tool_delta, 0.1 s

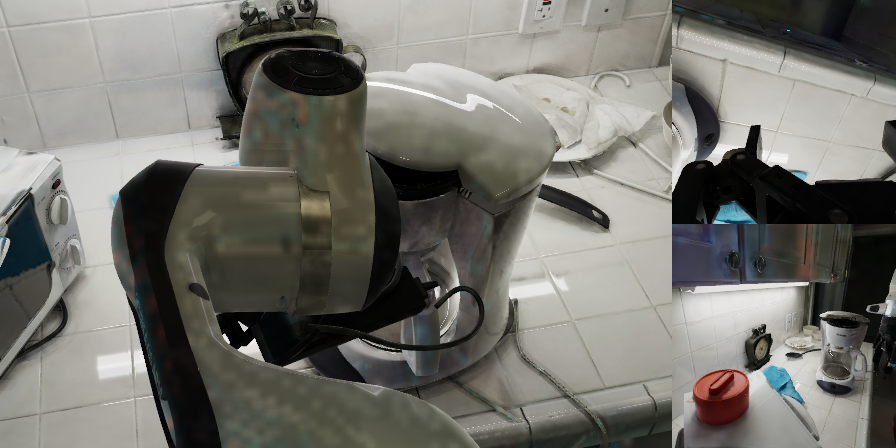R -72 699 499, -17 99 2, -85 -13 -52, 88. Camera 920, 0 72 69, 100 0 0

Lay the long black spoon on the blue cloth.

R511479498497494496500
